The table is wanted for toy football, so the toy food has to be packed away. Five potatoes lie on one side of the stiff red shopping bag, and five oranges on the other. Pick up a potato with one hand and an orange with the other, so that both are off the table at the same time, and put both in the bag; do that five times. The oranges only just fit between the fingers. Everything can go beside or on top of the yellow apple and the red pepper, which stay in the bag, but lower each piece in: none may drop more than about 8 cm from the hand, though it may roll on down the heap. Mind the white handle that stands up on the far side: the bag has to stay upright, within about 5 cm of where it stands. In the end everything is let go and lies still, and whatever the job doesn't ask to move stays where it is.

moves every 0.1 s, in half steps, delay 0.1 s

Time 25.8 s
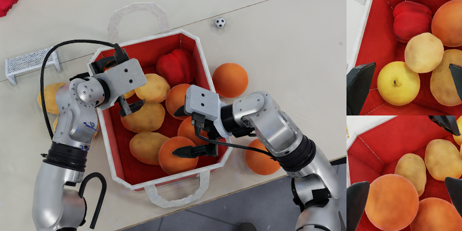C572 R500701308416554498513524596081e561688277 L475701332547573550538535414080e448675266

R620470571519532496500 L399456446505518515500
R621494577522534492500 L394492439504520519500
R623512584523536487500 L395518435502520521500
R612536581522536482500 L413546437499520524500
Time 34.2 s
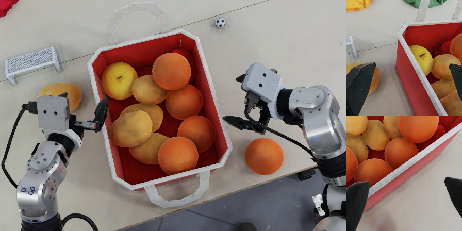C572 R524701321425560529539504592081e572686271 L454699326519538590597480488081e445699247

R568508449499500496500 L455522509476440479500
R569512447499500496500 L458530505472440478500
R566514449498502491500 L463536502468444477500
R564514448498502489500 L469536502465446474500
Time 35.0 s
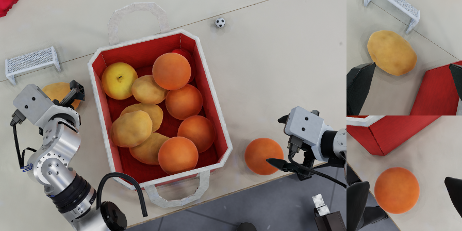C572 R545709302433570525539505592081e584685249 L439710328475571565564461567081e465696264

R533518470498504489500 L496530499475460474500
R526518475498502491500 L498526500480464477500
R520520482498504491500 L502516502489472485500
R517522487498504491500 L503510505493478492500
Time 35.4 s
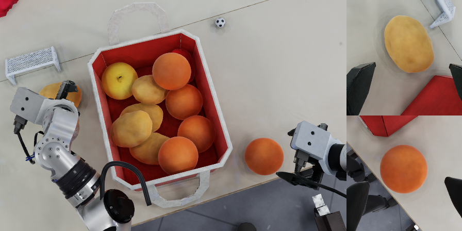C572 R549712297437574524539503592081e586684244 L437716326474583549538463584081e468692267

R514514493497504495500 L505500507496490499500
R511510494 L505492507
R511508494 L507488508501504506500
R511508494497504497500 L504486509503504507500
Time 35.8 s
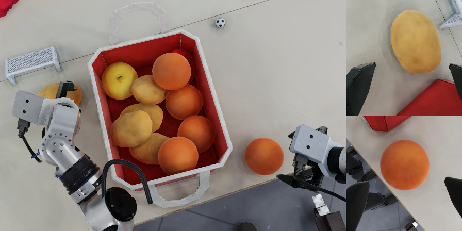C572 R549713297438575524539502592081e586684242 L437718326474585545531464588081e469691268

R511508494497504497500 L504484509503504507500
R511508494 L504486509503506507500
R509504498 L505486507503506507500
R508502500 L503490505
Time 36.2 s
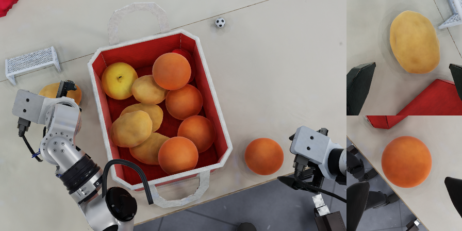C572 R550714296439576524540503592081e586683242 L438717327472585545533464587081e469691268

R506500501 L501494504
L503498503
hold
hold
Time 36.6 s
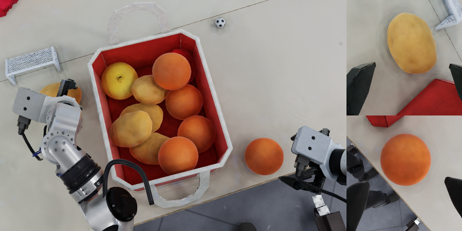C572 R550714296439576524540503591081e586684242 L438716327472584546535464587081e469691268

hold
R486522507 L496518511502498502500
R472544515 L491536523503496507500
R460560516 L484550527500494508500
R457566511 L479554524498494508500
R459558508 L477548522499496506500
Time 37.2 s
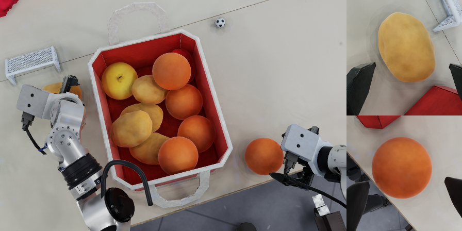C572 R546722299440576526541502591081e584687245 L436723332469582548534463586081e466690268

R462552506 L481540521
R468538505 L486532516
R471530504 L488526510
R479518502 L493518503498498502495
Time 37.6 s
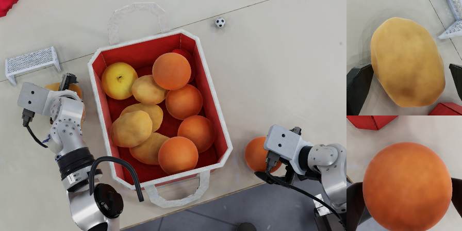C572 R541728301440576525541502591081e581691247 L434728335468582548535463586081e463687269

R486512499 L494510499498498502495
R492506498500498502460 L497504497500498502460
R492502498500498502460 L497502497498500500460
R492496498500498502460 L495498497500498500460
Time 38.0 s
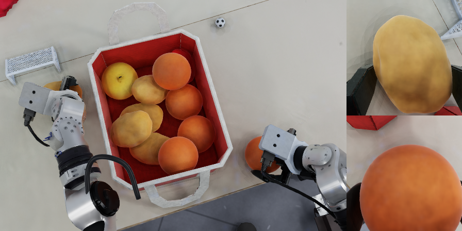C572 R540730301440576525541503591075e581691248 L434729336468582548535463586069e462685270

R492492498500498502460 L495496497498498500460
R492458498501494506460 L500466500500504498460
R491422502502490511490 L500444500499510496460
R475378513506486520490 L509396504500520492490
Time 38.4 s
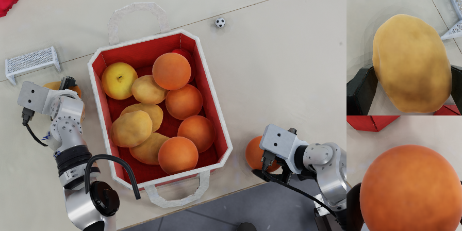C572 R540725302439576524539503592074e581690251 L434725335469582548537464586068e461683270

R457358521507482526490 L522372505499530485490
R426360529506480530490 L550366507497538483490
R409376534504480531490 L575382504496544481490
R383418532496480528490 L615424506496546481490
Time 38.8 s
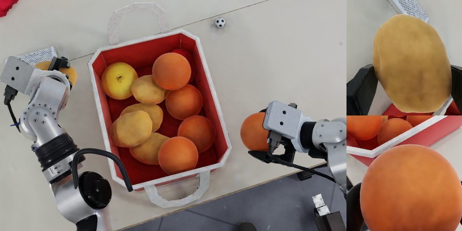C572 R529699309425563522528500596074e578685262 L441701338485584552550461577068e461675273

R369456529489478522490 L633456508498544481490
R358502523483478513490 L637494517503536484490
R361532519481480504490 L628512523509530488490
R385558512484482497490 L601534526510524490490
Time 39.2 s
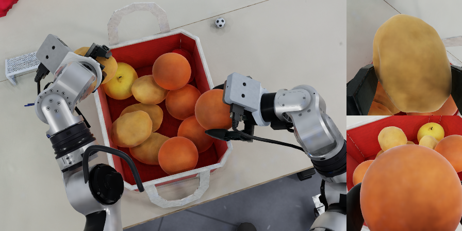C572 R507693313416554509516507598074e567683276 L462697340504585553563457565067e466671275

R408566511487486493490 L575544524510518492490
R443560506493488494490 L539544517507510495490
R462548504497490497490 L526540512505508497490
R483524503502494498490 L509522506
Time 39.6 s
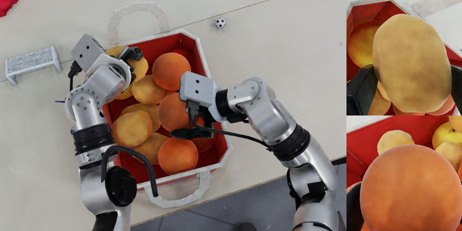C572 R493705315418557499509516598074e556686281 L474705343513581557567451555067e470674275

R488508499 L503510503
R492496498
R490492498
R490492498
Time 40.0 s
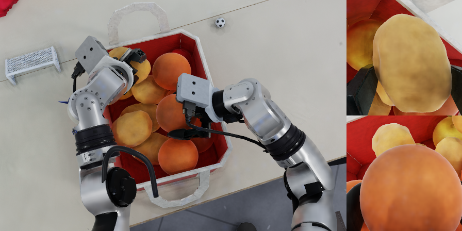C572 R493707315418557498509516598074e555687281 L475706344514581557568451554067e469675274

R490492498
R492492498
R494494499
R496496499
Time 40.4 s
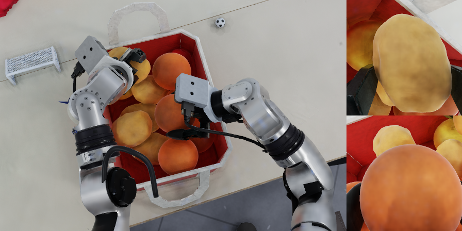C572 R492706315418557498508515599074e555687281 L475706344514581557568450554067e469675274

hold
hold
hold
hold
R500496500500500500514 L500498500500500500515
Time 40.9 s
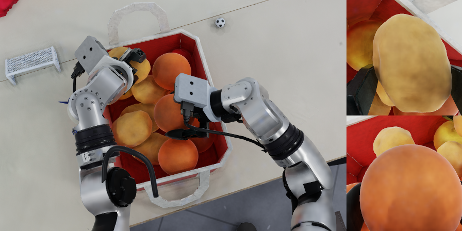C572 R492706315418557498508515599074e554686282 L475706344514581557568450554067e469675274

R500494500500500500509 L500496500500500500515
R508488500500502502508 L497486497503502505513
R516484501500506502500 L495476495509502508500
R530472502501510504500 L488464489520502512500
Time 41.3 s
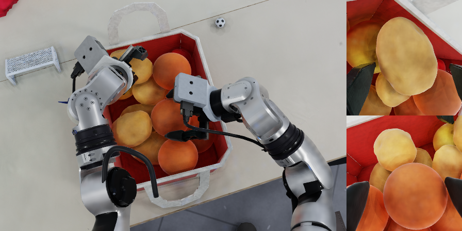C572 R492704315418557499508513599081e556686281 L474705343512580558569451553081e471677274

R540468502501514506500 L487460483527504518500
R554468503502516509500 L476450479538504524500
R562472505504518511500 L471442475543506530500
R568474506504518509500 L464440466550512535500
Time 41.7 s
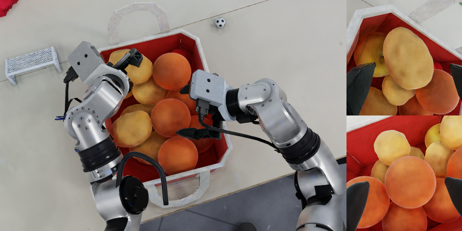C572 R500700316416554507516512598081e561686279 L470699340504570571575450544081e473685271

R566474506505518507500 L462438457553518538500
R563476503503518505500 L457448450545532536500
R559478500503518503500 L454456445534542534500
R555480501502516500500 L465480454510540522500
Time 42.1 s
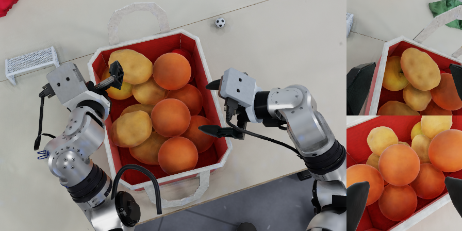C572 R511696317416551517526509596081e568686274 L458690332501549587588458522081e466693266

R551480501502516500500 L482500461491536512500e415486478
R547482500500514500500 L498512469479530504500
R542484497500514500500 L498520469473524500500
R537486498498512500500 L506518473476518497500
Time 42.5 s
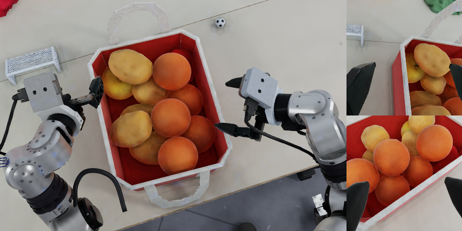C572 R519693317418551525533507594081e572686271 L454689326511556582593466510081e453690263

R531490496498510502500 L503512474482512498500
R527492498498508502500 L505508478488508497500e466492478
R523494497498506502500 L500506482495506497500e461494471
R516498499 L502506490
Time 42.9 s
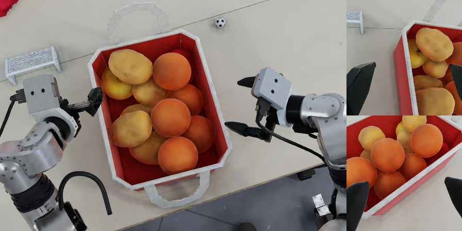C572 R522690317418550529537507593081e574685270 L453691323514563577594468509081e447688261

R513502499 L511502496
R509504498 L506500499
R508506500
R508506500
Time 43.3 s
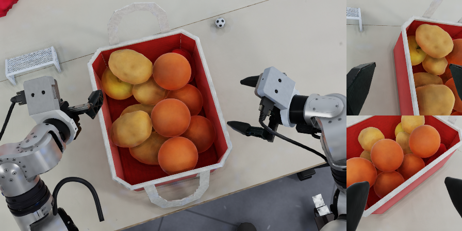C572 R523690317418549529537507593081e574685269 L454691322516563576594467507081e445688259

R508506500
R506504499
R504502499
hold
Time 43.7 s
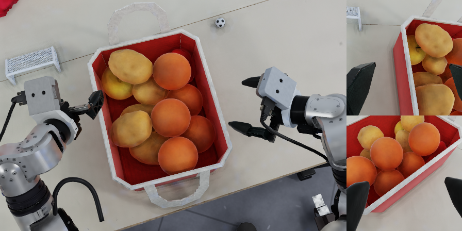C572 R524691317419550529538508592081e575685269 L454691322517563576594466507081e445688259

hold
hold
hold
hold
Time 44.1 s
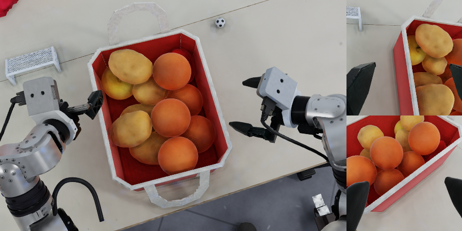C572 R524691317419550529538508592081e575685269 L454691322517562576594466508081e445688259

hold
hold
hold
hold
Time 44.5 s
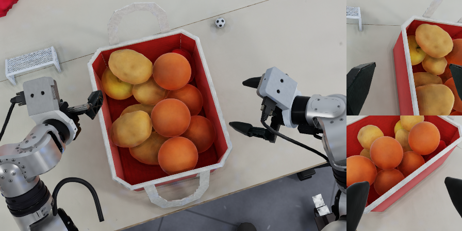C572 R524691317419550529538508592081e575685269 L454691322517563576594466508081e445688259

hold
hold
hold
hold
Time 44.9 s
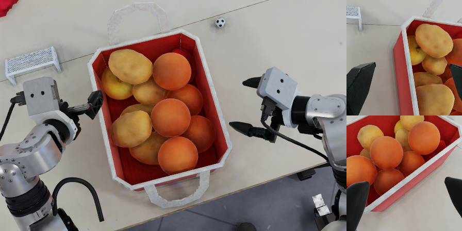C572 R524691317419550529538508592081e575685269 L454691322517563576594466508081e445688259

hold
hold
hold
hold
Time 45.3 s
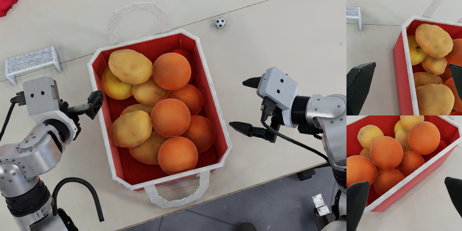C572 R524691317419550529538508592081e575685269 L454691322517563576594466508081e445688259

done
